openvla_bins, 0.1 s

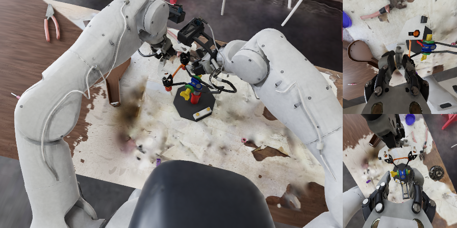R 71 -161 651, -48 -16 86, 68 -70 24, 50. L -19 -210 734, 19 14 97, 82 52 -24, 18. Camera 868, 0 -32 -95

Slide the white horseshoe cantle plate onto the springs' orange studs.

128 128 128 128 128 128 108 129 128 129 128 128 128 0
